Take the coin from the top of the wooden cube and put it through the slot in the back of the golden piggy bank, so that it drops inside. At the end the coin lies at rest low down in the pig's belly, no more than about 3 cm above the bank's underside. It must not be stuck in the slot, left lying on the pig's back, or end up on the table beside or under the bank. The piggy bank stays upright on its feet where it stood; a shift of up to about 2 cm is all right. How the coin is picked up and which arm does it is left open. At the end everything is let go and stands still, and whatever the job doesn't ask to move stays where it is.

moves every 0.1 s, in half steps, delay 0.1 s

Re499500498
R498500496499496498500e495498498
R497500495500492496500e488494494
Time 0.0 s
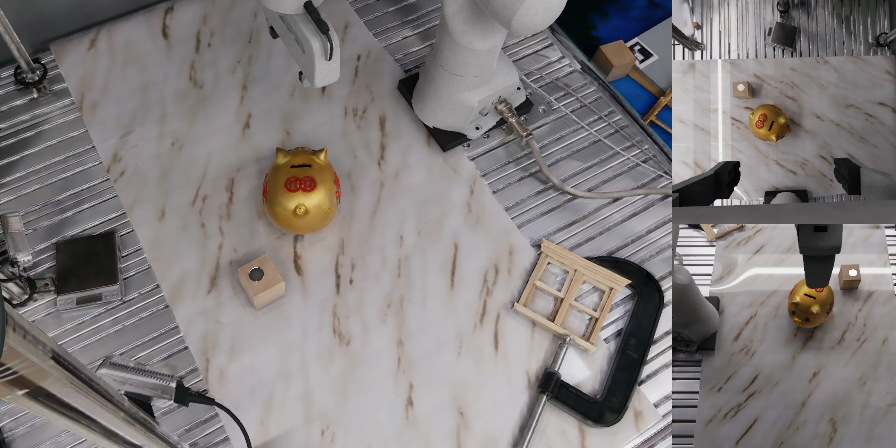C564 R491662388498600499452500588078e594579444

R493502490499486494500e478490491
R490504485499480489500e465484483
R488506479498476483500e453478476
R485510474499472479500e439474469
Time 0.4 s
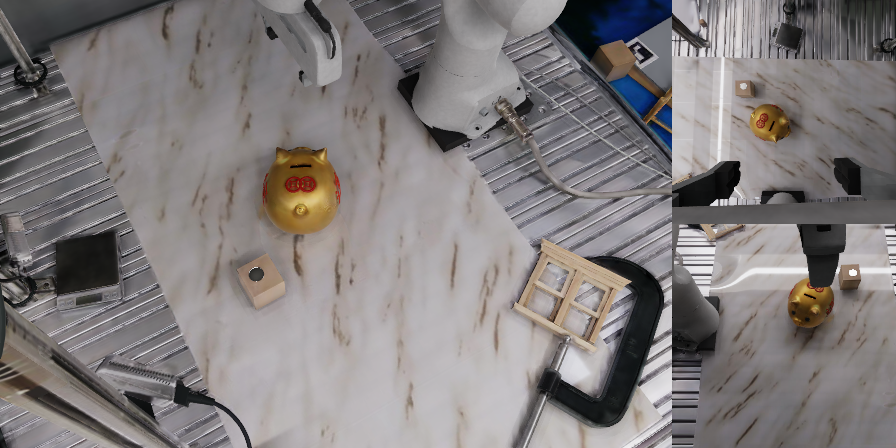C564 R490662387498600498447501585078e593578443

R481512469497466475500e427470464
R477514467496462473500e417470460
R476516463495458471500e408470456
R472518460494454469500e401472452
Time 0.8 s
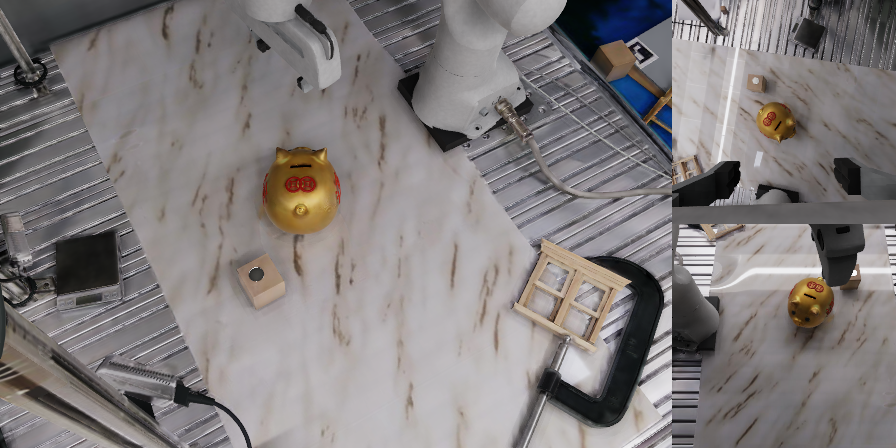C564 R488663384506600497434507575078e586576440

R470522457491452467500e393476447
R467526454488448466500e386478444
R465530450485446465500e381484442
R462534447483444464500e375490438
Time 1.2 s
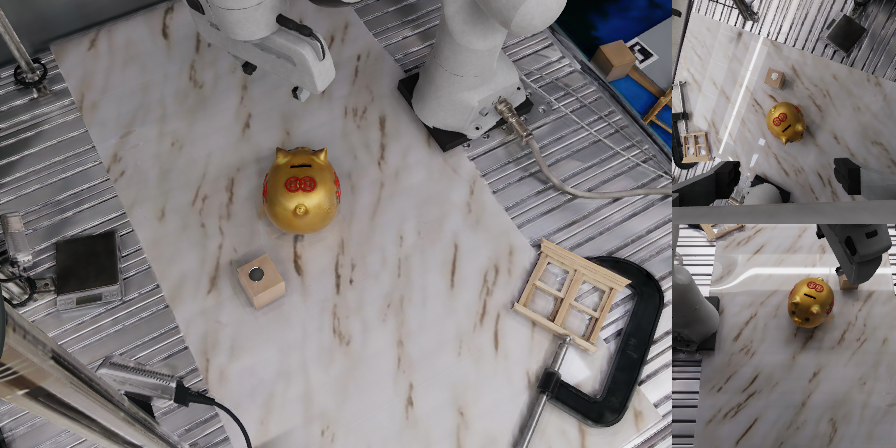C564 R485665378519598495419519556078e575573434

R461538446481444465500e371496435
R459542442476442465500e369504434
R458546440472442465500e367512431
R460550439469440464500e366520429
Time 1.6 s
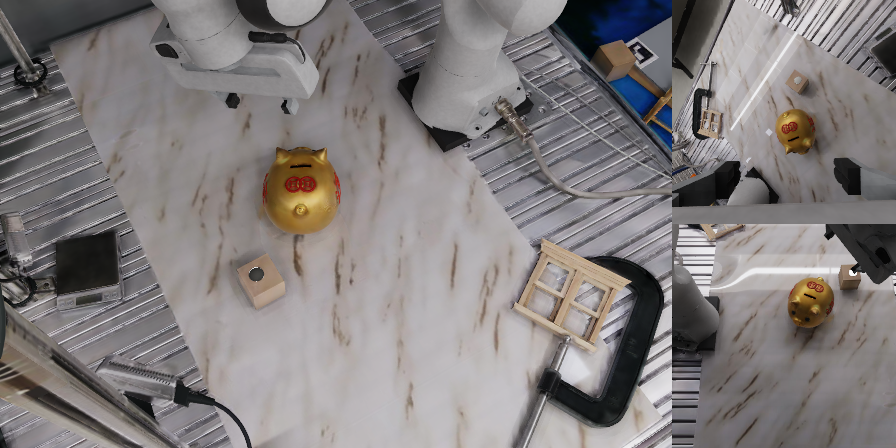C564 R481670371534594492411535528078e560572426

R458556440466442465500e368528428
R458560440464442466500e368538428
R458564440460444468500e370546427
R460568439458444469500e372554428
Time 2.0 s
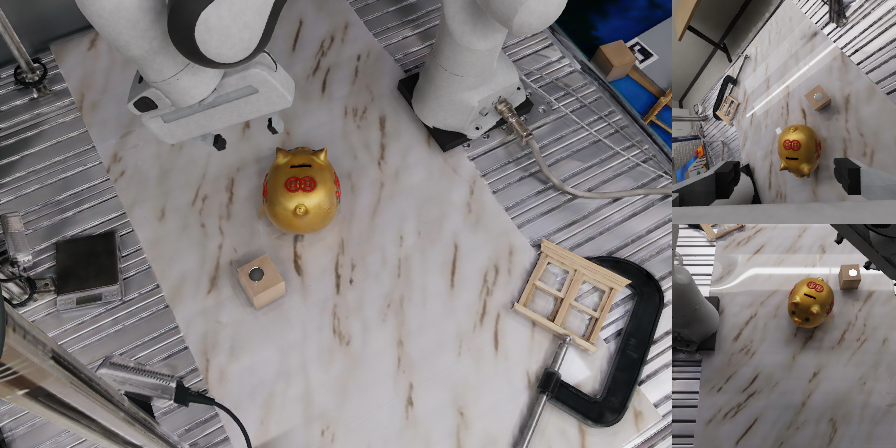C564 R477677363549586489413549495078e545575418

R462572439455446471500e377562428
R464576439453448471500e382570430
R466578443451450472500e386576433
R470580446449452473500e393582434
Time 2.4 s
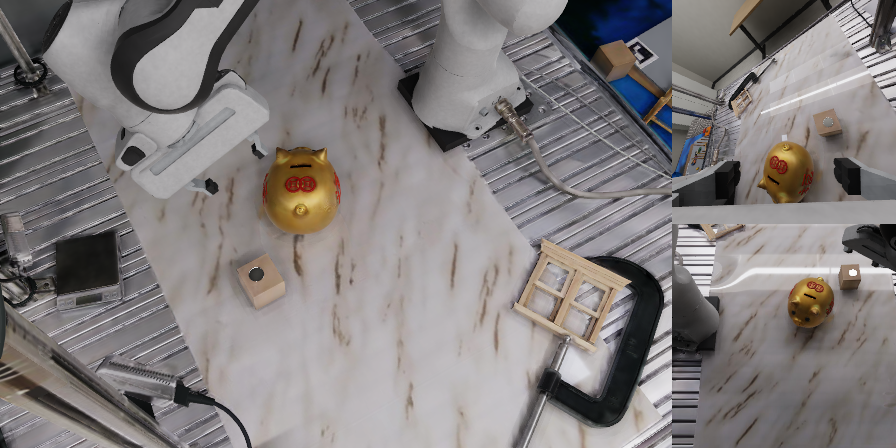C564 R473686355562577485425553461078e530581410

R470580448449454476500e399586438
R474580450449458478500e407590440
R478580453448460479500e413592444
R481580456448464480500e421594447
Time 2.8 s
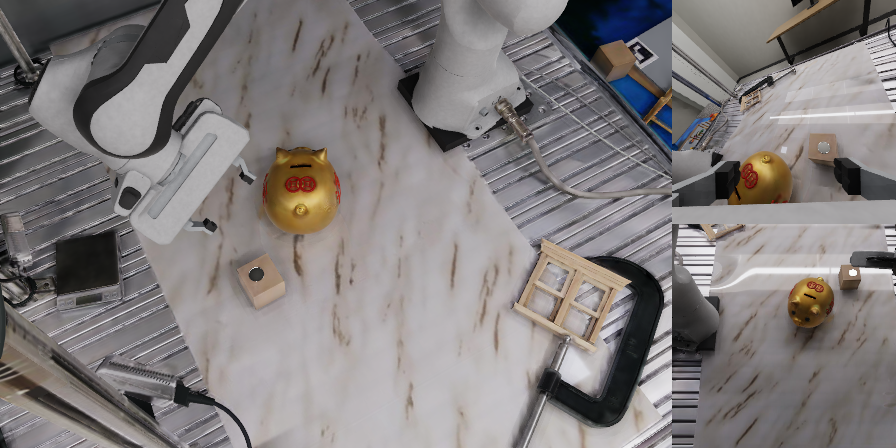C564 R470697348573566481442545433078e517591402

R483578459449466482500e427594450
R485576463452470483500e435594456
R486572467453472485500e443592459
R490568469456476486500e449588462
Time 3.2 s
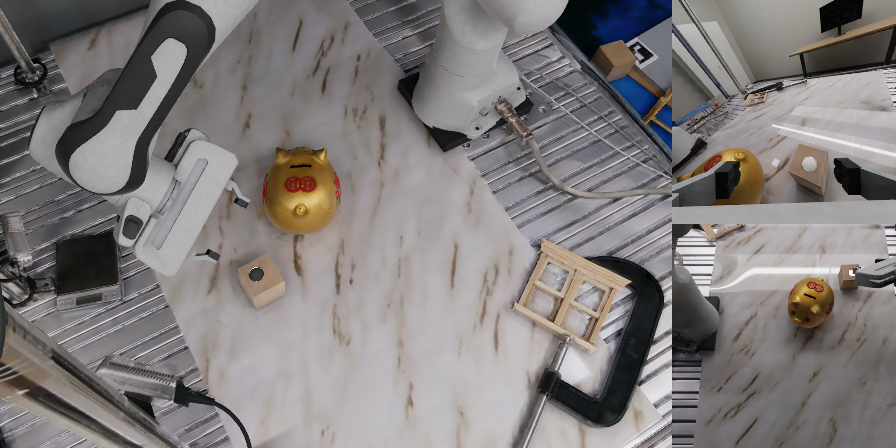C564 R469708343580555478456529415078e508602397

R491564473459478489500e455584466
R493558477464480489500e461578470
R495552480467482491500e467572474
R494544483472486491500e474564477
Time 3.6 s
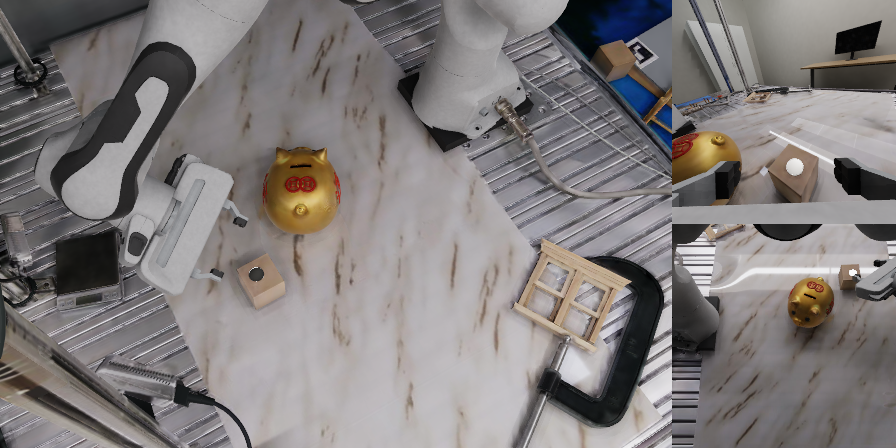C564 R469717339585547476466513407078e503611393

R495538485476488492500e479556479
R495528489481490493500e482548482
R496520491486492494500e487538486
R495514494491494495500e492528488
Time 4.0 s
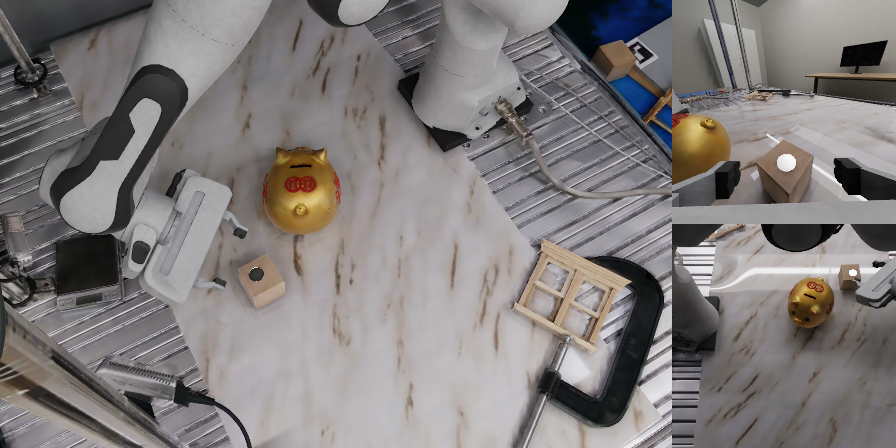C564 R469722338587543474471503404078e500617392

R496508495496496495500
R496506497
R497504499
R499506498
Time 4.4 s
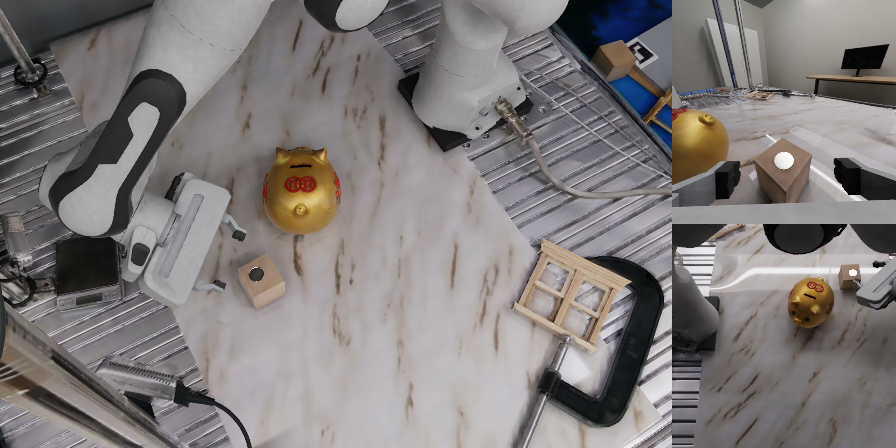C564 R469722337587542475472501404078e500619391

R499506498
R499506498
R499504498
hold
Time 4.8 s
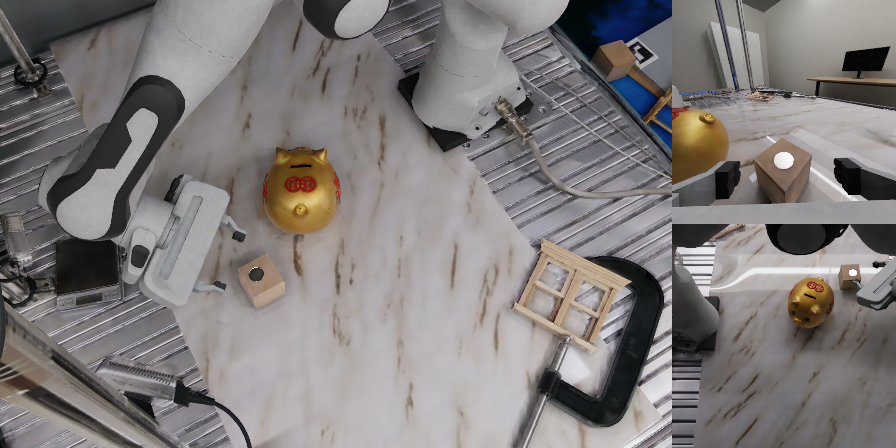C564 R469723337588541475473501404078e499620390

hold
hold
hold
hold
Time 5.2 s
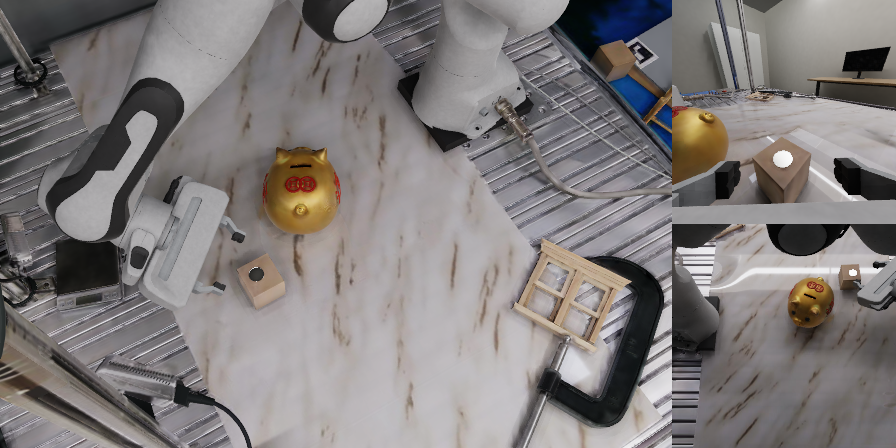C564 R468723337588540475473501404078e499621390

hold
R515502499496500491460
R527506496494500483460
R525508497495502485476
R527514496495502480500
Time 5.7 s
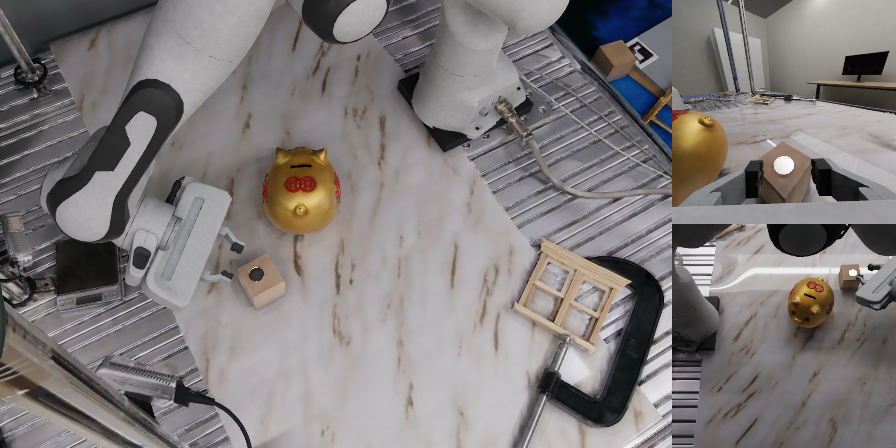C564 R470723337590536475473501404033e499622390

R526514494492502479510
R523514493492500479500
R514512493494500483500
R508512494495502489500
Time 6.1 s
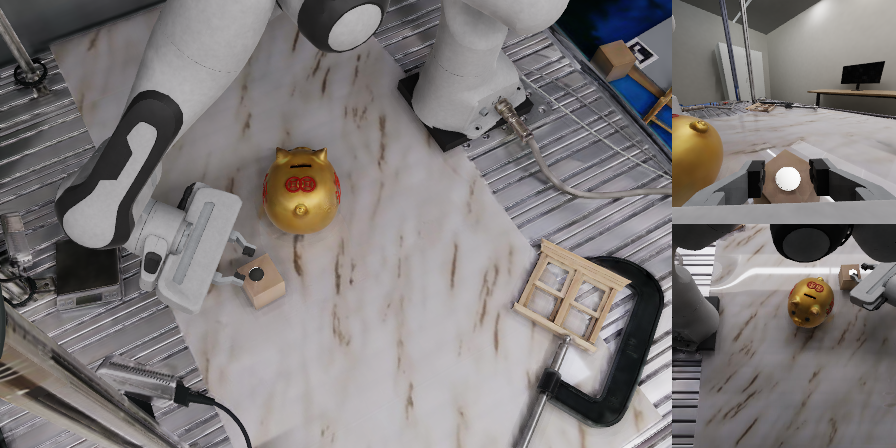C564 R475725336593527474473501404037e498625390

R505510493496502491500
R508510494497502493500
R510510493497502493500
R510510493497502493500
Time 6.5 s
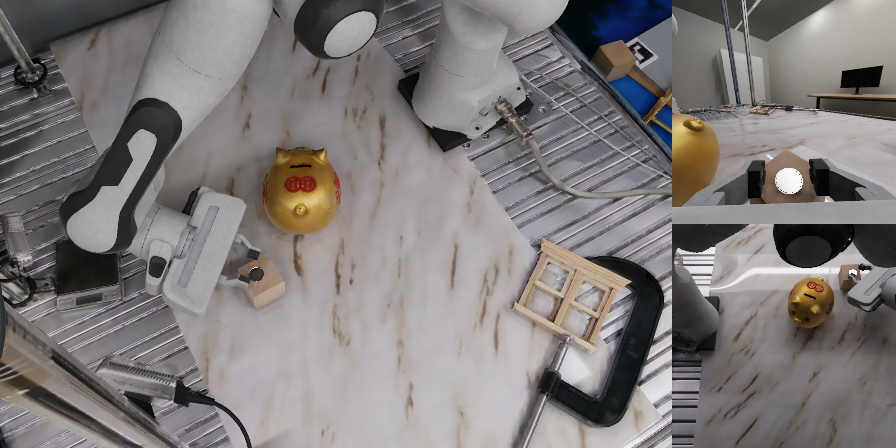C564 R476727336594524474473501404037e497627389

R506508495495500494500
R503504496496500495500
hold
hold
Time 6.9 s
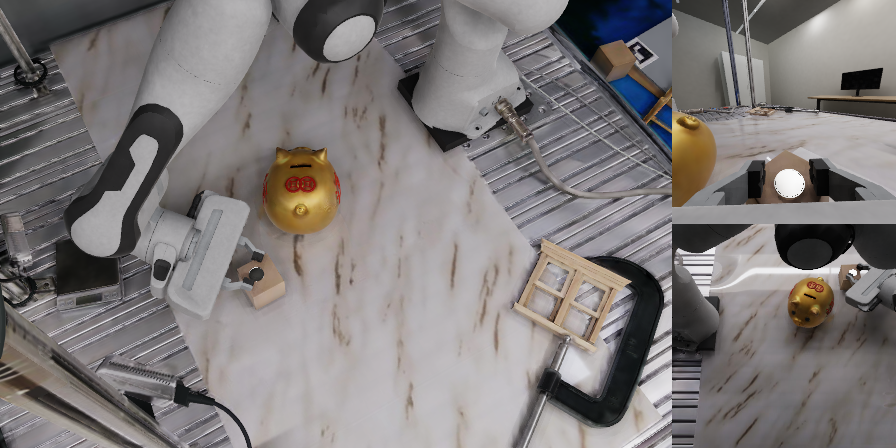C564 R478728336594522474473501404037e496629389

R498500496
hold
hold
hold
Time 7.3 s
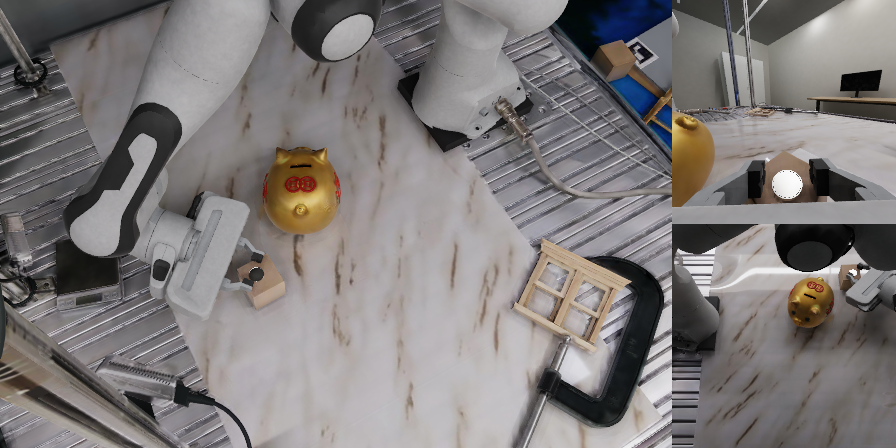C564 R477728335594521473473500404037e496629390

hold
hold
hold
R500502500
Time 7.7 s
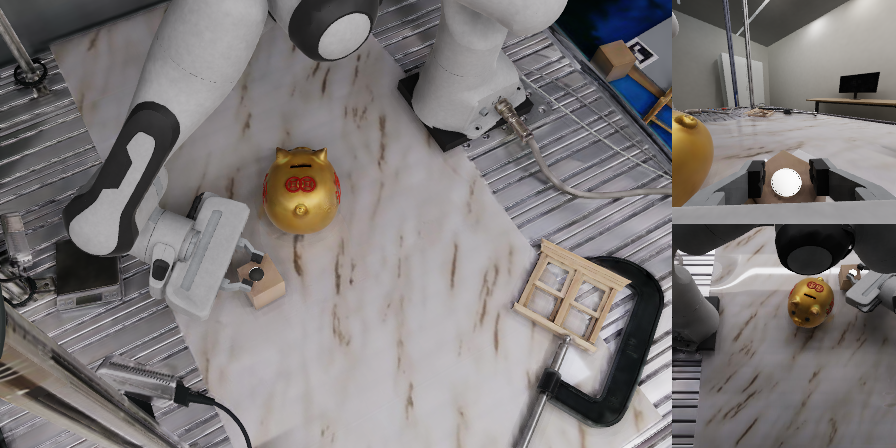C564 R477728335594520473472499404037e495630390

R500504500
R501508502
R500510500
R500512500
R500512500
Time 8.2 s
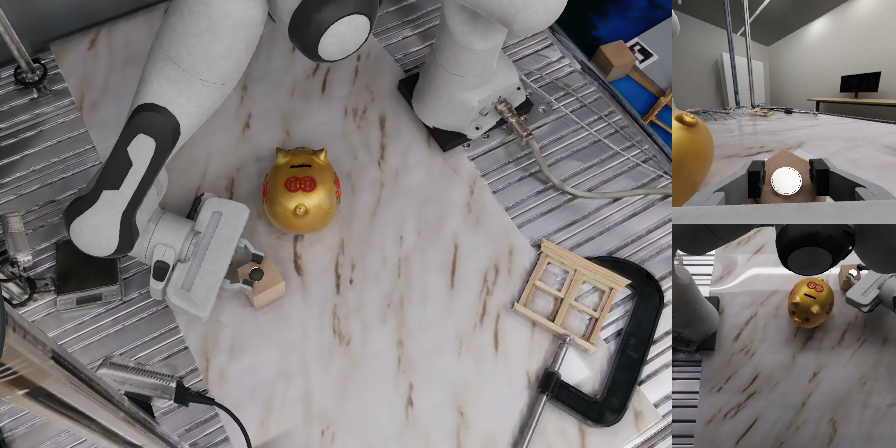C564 R477728335594520473473500404037e495630390

R500510500
R500508500
R500508500
R500508500
R500508500
R500508500
R500508500
R500508500
R500508500
R500508500
R500508500
R500508500
R500508500
R500508500501500502495
R500508500501500502495
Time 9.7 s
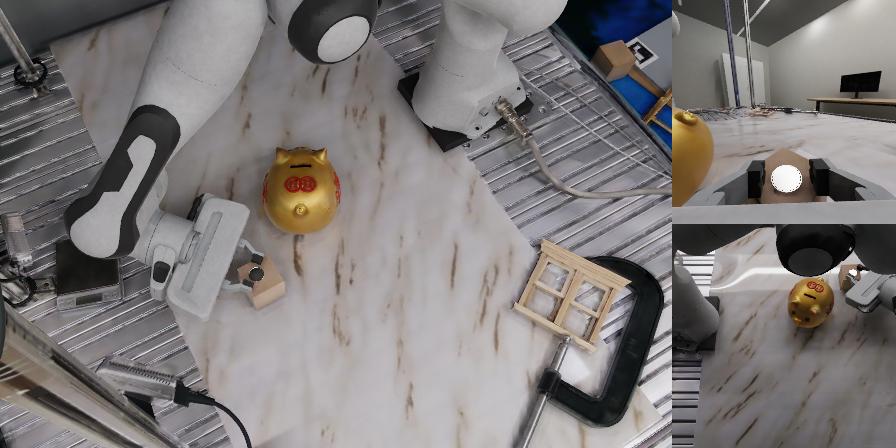C564 R477729335594520474473500404035e495631390

R500508500501502502495
R502508499501502502495
R502508499501502502495
R502508499501502502495
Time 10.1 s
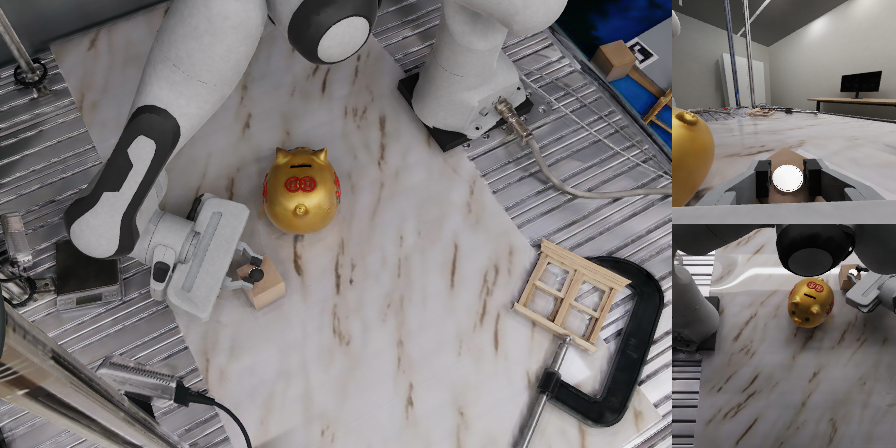C564 R477729335594520474473500404025e495631390

R502508499501502502495
R502508499501502502495
R502508499501502502495
R501496497501502502509
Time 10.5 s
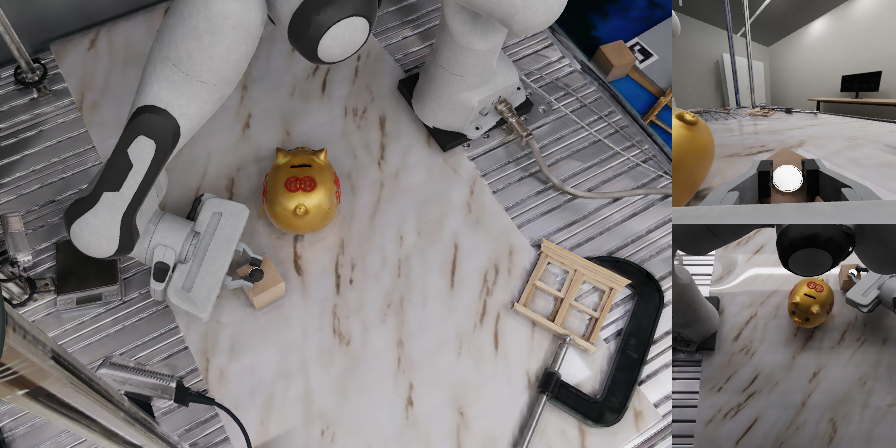C564 R477729335594520474473500404023e495631390

R501484497
R501464502503510512500
R502442504508518521500
R506428508513528532500
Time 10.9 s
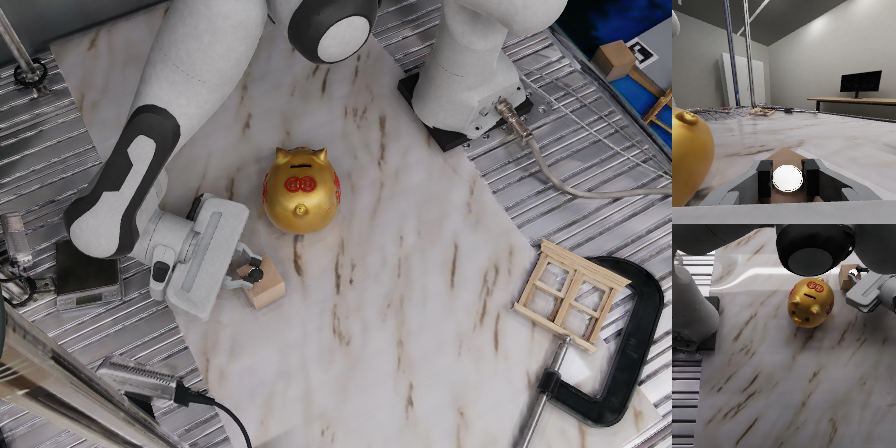C564 R477729335594522473472500404024e496629390

R514414515515536535500
R526404525515538537500
R533402533518540538500
R541408540520542537500
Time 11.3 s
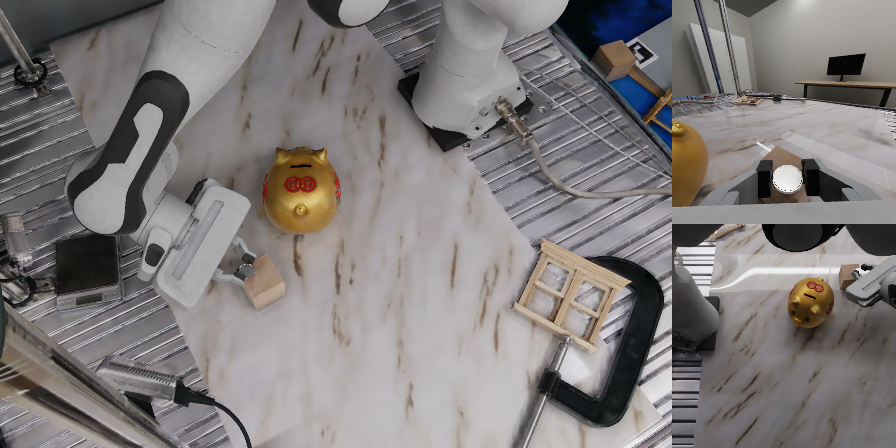C564 R474724335584540463459501409024e502615392

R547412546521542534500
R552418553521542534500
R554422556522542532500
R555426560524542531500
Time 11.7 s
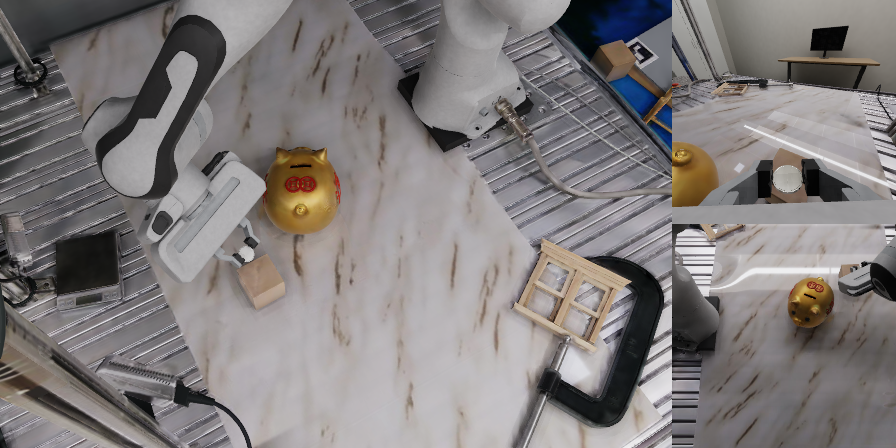C564 R475716339567559455443501417024e514597396

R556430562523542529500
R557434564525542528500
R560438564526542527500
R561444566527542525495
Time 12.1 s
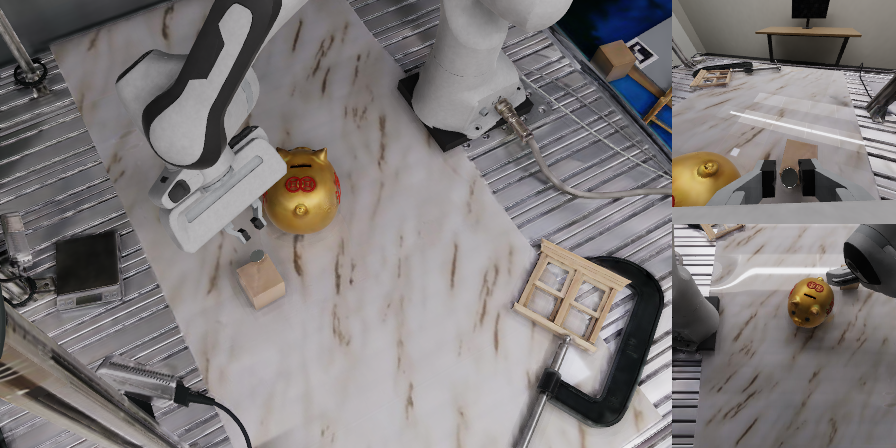C564 R477711346547575454429501429019e527585402

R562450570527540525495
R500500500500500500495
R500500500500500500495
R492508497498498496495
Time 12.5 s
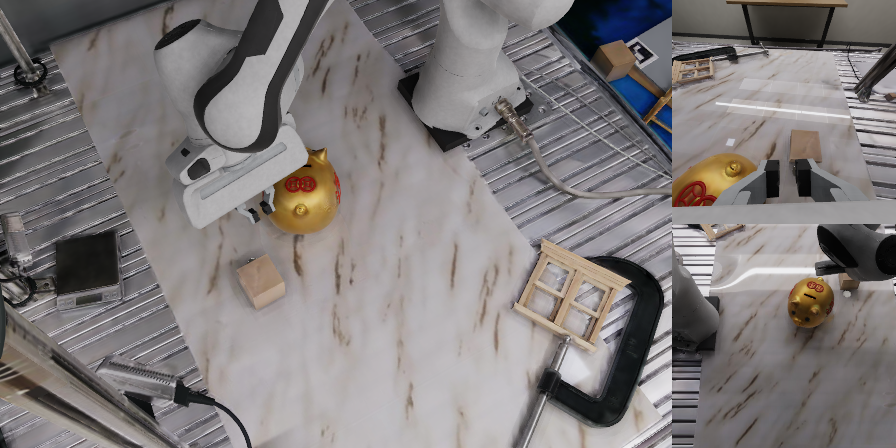C564 R480707349533584457421500439007e537579407

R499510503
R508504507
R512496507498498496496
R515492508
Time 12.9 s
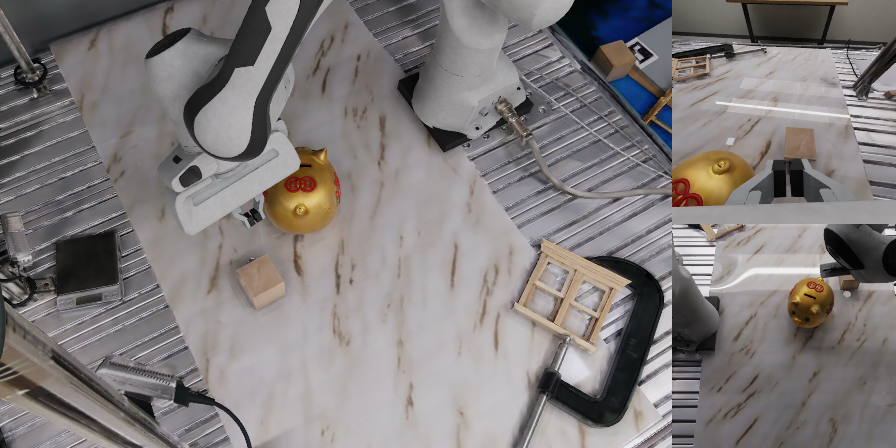C564 R477709348533584458421500439002e534580405

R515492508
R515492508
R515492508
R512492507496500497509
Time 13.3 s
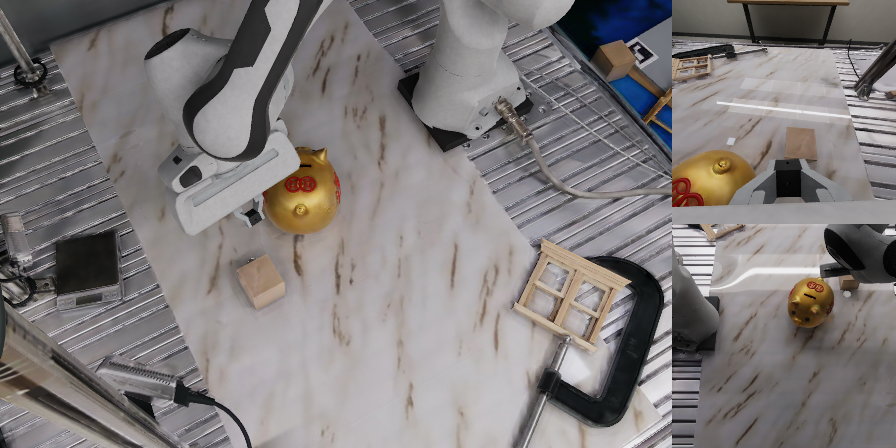C564 R477709348534584458421501439000e535580405

R512492506
R509492505
R507492501
R504494498
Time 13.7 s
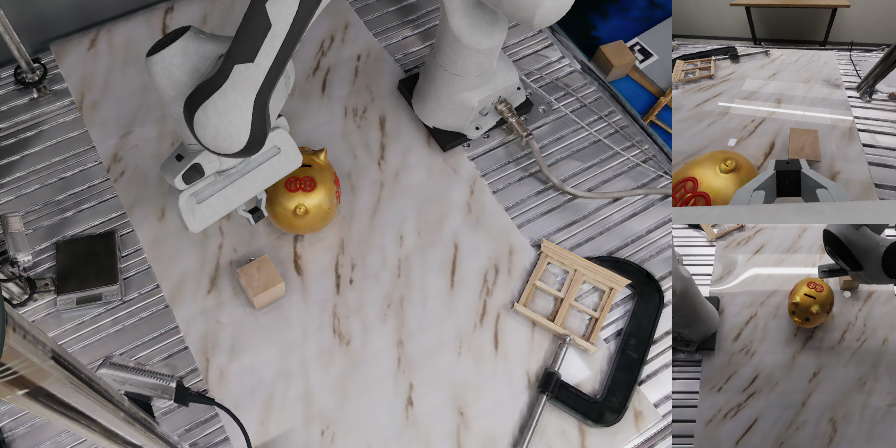C564 R479708349535584458421501438000e535580406

hold
hold
hold
hold
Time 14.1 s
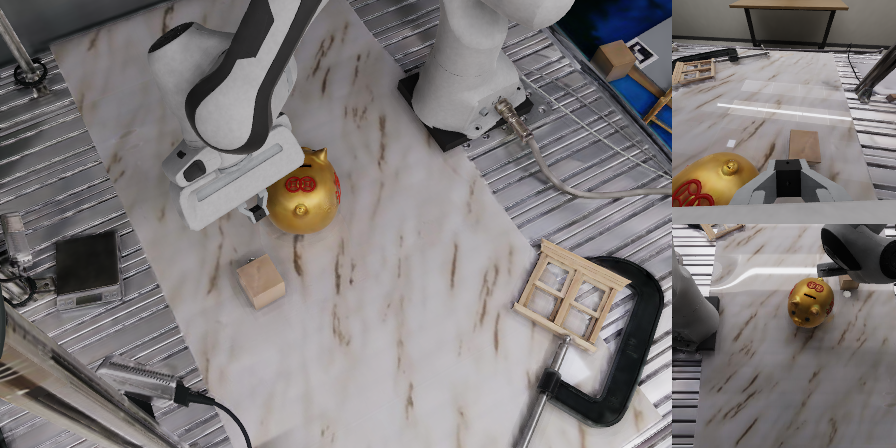C564 R479707349534583457421501439000e536579406

hold
R492502506511502508540
R484502512521506516540
R476502520532508525540
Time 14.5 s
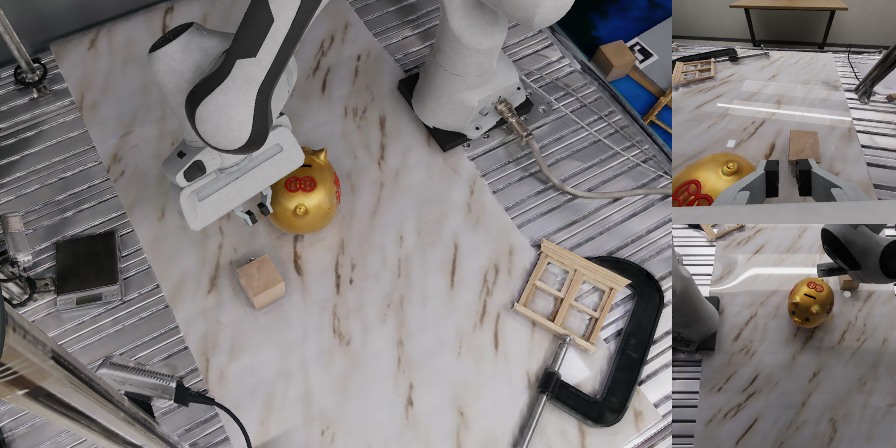C564 R479707350534584457421501439024e536579406

R474498524538510528540
R474494524541512529530
R474492524541512529513
R480492518529510524500
